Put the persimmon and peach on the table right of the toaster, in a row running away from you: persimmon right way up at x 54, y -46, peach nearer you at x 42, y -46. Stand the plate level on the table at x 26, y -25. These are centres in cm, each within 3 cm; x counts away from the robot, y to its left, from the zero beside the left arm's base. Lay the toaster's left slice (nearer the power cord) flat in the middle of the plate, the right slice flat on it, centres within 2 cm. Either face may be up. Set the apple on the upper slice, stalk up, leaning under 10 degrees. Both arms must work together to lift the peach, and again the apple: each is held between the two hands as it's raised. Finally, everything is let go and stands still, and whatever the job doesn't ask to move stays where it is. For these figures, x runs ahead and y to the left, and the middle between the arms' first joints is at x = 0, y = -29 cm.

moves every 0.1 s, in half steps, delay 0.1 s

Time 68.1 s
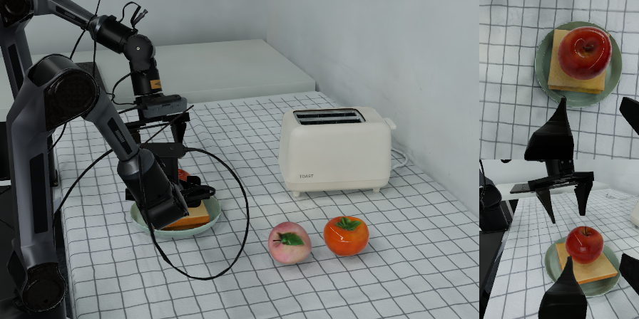C525 R467646540495532595600502504060 L461649576516594469407504464069

R509510490494506498500 L502496523504496501500
R503506495 L501496513
R501504498 L500498506
hold
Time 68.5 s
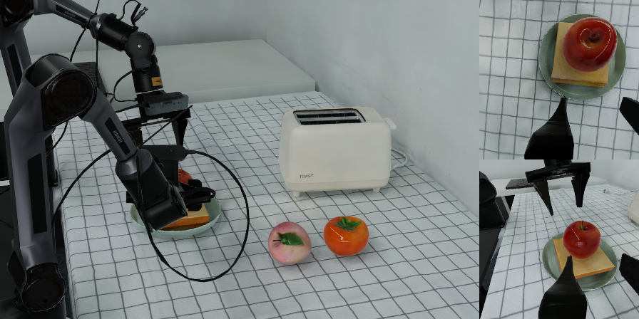C525 R468648539497535594600502502060 L462648579516594471407504463069

hold
hold
hold
hold
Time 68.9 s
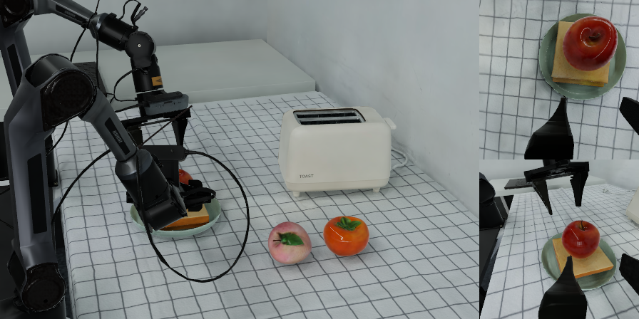C525 R469648539498535594600502501060 L462648579516594471407504463069

hold
hold
hold
hold
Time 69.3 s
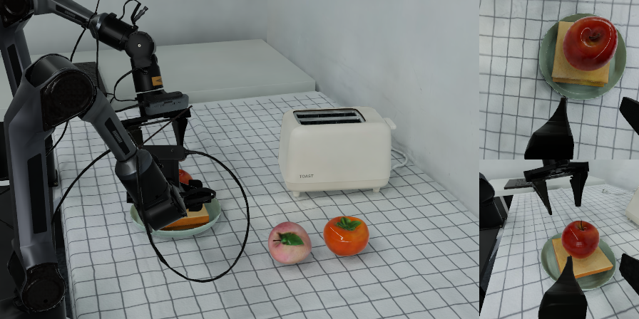C525 R469648539498535594600501501060 L462648579516594471407504463069

hold
hold
hold
hold
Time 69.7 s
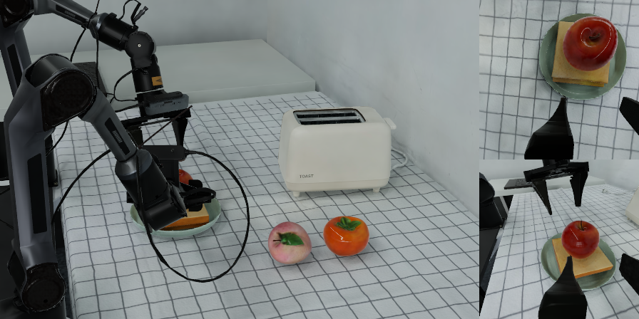C525 R469648539498535594600501501060 L462648579516594471407504463069

hold
hold
hold
hold
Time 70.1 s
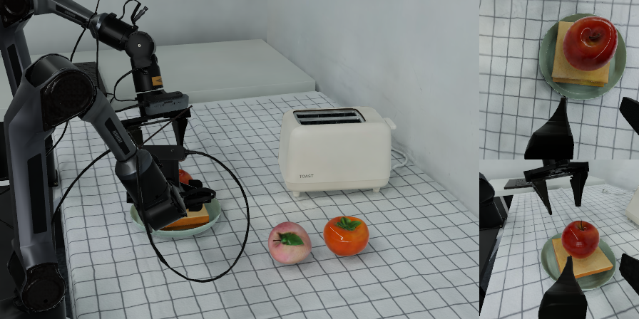C525 R469648539498535594600501501060 L462648579516594471407504463069

done
